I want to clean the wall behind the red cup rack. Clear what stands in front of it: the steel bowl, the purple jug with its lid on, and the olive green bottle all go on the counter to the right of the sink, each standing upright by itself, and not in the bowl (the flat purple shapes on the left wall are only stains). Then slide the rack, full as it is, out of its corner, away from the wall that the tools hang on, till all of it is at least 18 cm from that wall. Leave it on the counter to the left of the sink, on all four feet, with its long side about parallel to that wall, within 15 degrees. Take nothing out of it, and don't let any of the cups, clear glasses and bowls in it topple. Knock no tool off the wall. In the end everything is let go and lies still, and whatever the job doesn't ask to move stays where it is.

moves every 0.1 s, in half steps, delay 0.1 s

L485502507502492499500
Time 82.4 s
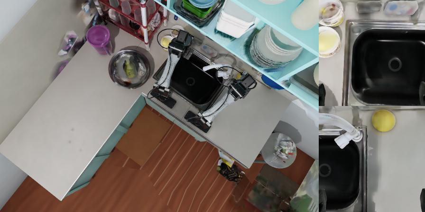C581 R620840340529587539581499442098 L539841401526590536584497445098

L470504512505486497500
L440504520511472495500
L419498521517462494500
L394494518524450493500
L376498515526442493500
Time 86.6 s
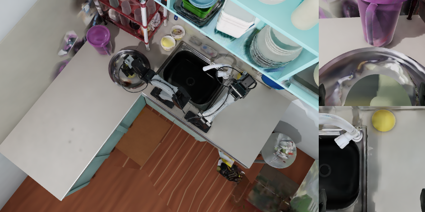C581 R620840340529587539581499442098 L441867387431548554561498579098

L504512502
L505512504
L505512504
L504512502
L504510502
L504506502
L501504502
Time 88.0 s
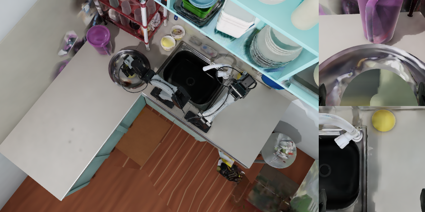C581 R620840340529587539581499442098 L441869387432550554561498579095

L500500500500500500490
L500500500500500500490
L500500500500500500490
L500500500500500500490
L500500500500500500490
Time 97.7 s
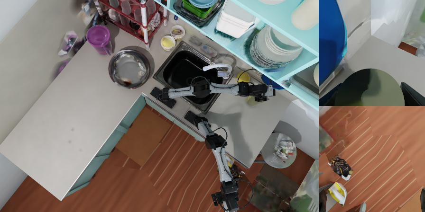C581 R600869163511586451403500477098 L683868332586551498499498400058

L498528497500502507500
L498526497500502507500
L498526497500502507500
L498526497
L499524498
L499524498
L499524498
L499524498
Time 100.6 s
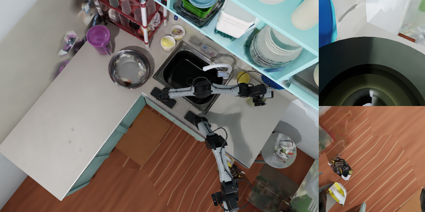C581 R600869163511586451403500477098 L683878331582557495496497400097

L501442509503494489500
L501444509503494489500
L484432512503494489500
L468422513503496489500
L437402515503496489500
L420376518501496486500
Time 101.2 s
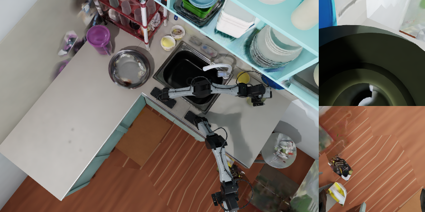C581 R600869163511586451403500477098 L679879331580559495496497400098

L392350531501492483500
L376334543502490480500
L363344560501486483500
L360364578501482483500
L355394593502478487500
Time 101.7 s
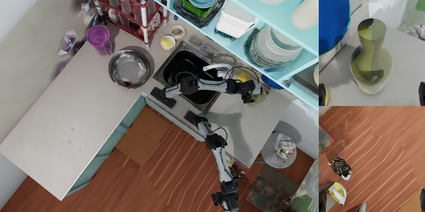C581 R600869163511586451403500477098 L655859334582557497498497400098

L352416595502476492500
L348422588502476492500
L345420580503476489500
L342418571503476489500
L339420563503476489500
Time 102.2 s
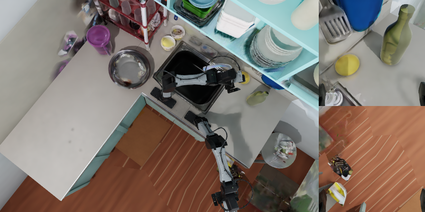C581 R600869163511586451403500477098 L623847350582557508511497401098

L338424554503476489500
L340428548504474491500
L344440560504466491495
L349450575505458490495
L356472602505446492490
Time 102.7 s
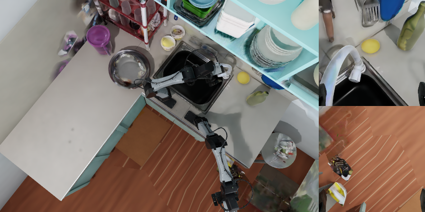C581 R600869163511586451403500477098 L590835360580556522528497404095

L364488615504438495490
L366502619505432497490
L366510614503430498490
L353512601503428498490
L345510587503428498490
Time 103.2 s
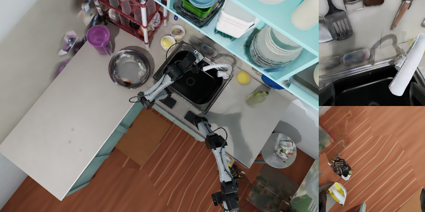C581 R600869163511586451403500477098 L561835384563554555567498426077

L339510563503428498490
L339510547506428499490
L340512525506428499490
L339512512504428500490
L343512495504426500490
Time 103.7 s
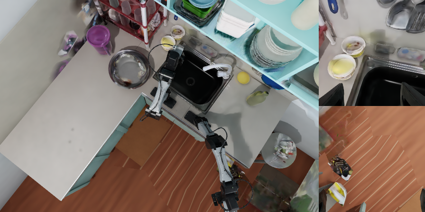C581 R600869163511586451403500477098 L527839396527553580595498469058

L349514487504428500490
L359520488505428501490
L364522492505426501492
L365530509507426503500
L357534519509422504500
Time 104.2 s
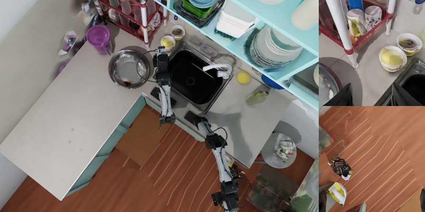C581 R600869163511586451403500477098 L498844396486553584598498518041

L347542518507420503500
L340552513501418502500
L334552500502416503500
L333552491503416505500
L335556490503416505500
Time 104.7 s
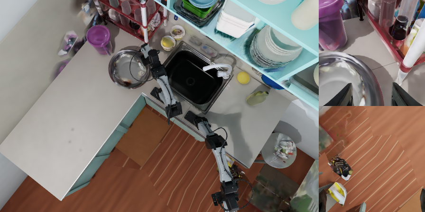C581 R600869163511586451403500477098 L468855402446549568578499563041

L340560495503416505500
L350566504502416503500
L357566512503416505500
L373546514505422509500
L384514517511428514500
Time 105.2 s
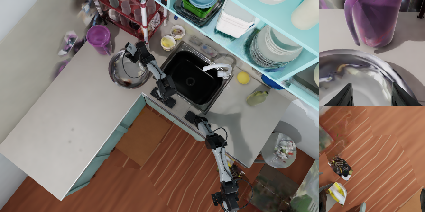C581 R600869163511586451403500477098 L439876408422554532540504591041

L406488508515442517500
L425478504515452517500
L447468495514466515500
L464464491513476513500
L475464490509484511500
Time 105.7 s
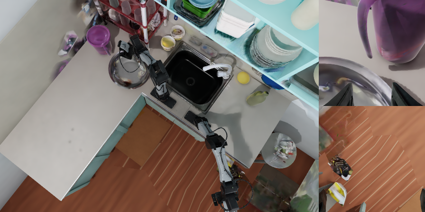C581 R600869163511586451403500477098 L427882412414550511515504599041

L476466491508488509500
L477468493508490509500
L478468495508490509500
L484474496507492508500
L490482499503494505500
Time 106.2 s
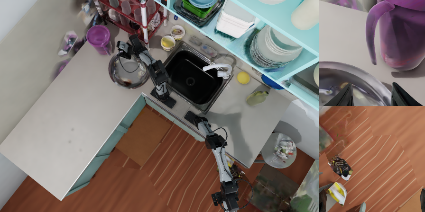C581 R600869163511586451403500477098 L425879411412548508510502599041

L495492499
hold
hold
hold
hold
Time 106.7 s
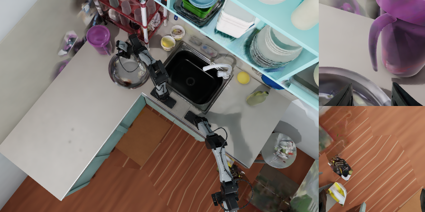C581 R600869163511586451403500477098 L424877410411546507508500600041

hold
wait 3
L487508501
L472514503502498499500
L455524506
L446528512499500498500
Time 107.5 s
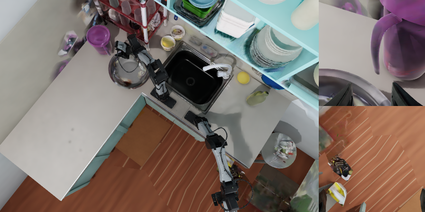C581 R600869163511586451403500477098 L420879410411545505505500600041

L443530511498502497500
L442530512496502498500
L442530512
L443530511496502498500
L451528509
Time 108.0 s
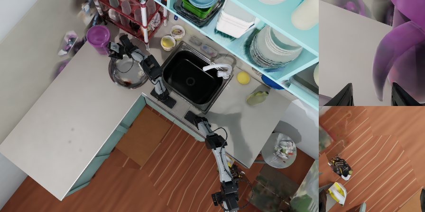C581 R600869163511586451403500477098 L407885410411545501500499600041

L459522509
L476512510499506498500
L490508511499506498500
L500504512499508498500
L500502512499508498500
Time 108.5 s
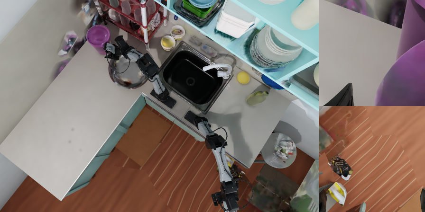C581 R600869163511586451403500477098 L401888410411546499499500600041

L502502511499506498500
L501502509499506498500
L501502509
L501502506
L500502504
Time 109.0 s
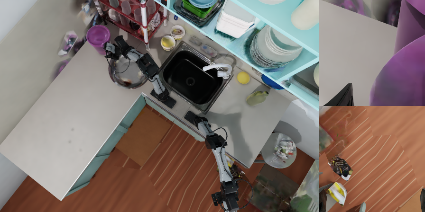C581 R600869163511586451403500477098 L401888411412547501501500600041

hold
hold
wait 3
L500500500501500502490
L500500500501500502490
L503502498498500501481
